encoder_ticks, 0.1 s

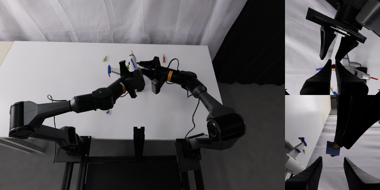R joints 9 79 -49 -78 -51 -25, 294 -34 323, 40 91 -13, 6 11 99, 43. L joints -72 73 -60 68 39 -21, 247 -12 341, 80 -49 -36, -53 -29 -79, 7. Camera -191 -29 918, 49 -1 -87, 2 -100 2
2148,2947,1496,1159,1462,1760,43,1223,2873,1370,2823,2487,1805,7

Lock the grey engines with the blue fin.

2146,2940,1501,1156,1465,1761,43,1223,2873,1370,2823,2487,1805,0
